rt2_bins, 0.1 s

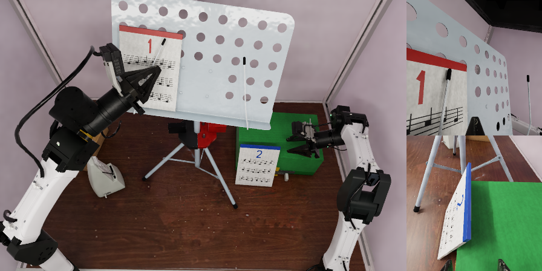R 423 -319 182, 9 85 -52, 100 -7 6, 41. L 357 92 609, 61 -75 26, -79 -54 28, 0. Camera -123 -12 1113, 53 0 -85, 1 -100 1

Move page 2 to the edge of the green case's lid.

0 128 128 128 128 128 128 141 128 128 128 128 128 128 255
